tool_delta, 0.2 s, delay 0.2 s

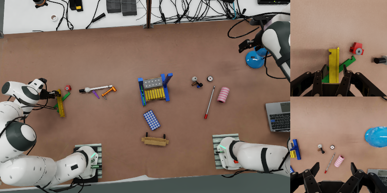R 558 815 369, 0 100 -7, 99 0 11, 88. L -661 1160 166, 23 97 2, 95 -23 23, 51. Camera 1203, 0 99 14, 100 0 0

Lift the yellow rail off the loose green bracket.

L503496520501501500501
